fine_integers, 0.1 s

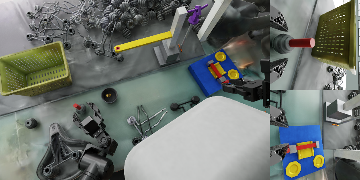R 277 -402 147, 55 14 -82, 8 -99 -11, 40. L 390 259 27, 83 39 -41, 41 -91 -2, 67. Camera 152 58 894, 27 -9 -96, -30 -95 0
27705,-40189,14651,-28810,-726,-8731,4017,38968,25894,2664,-23919,-5014,-15476,6685

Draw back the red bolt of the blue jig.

27599,-41395,14326,-29227,-521,-8682,4048,38966,25890,2662,-23926,-5020,-15472,6796
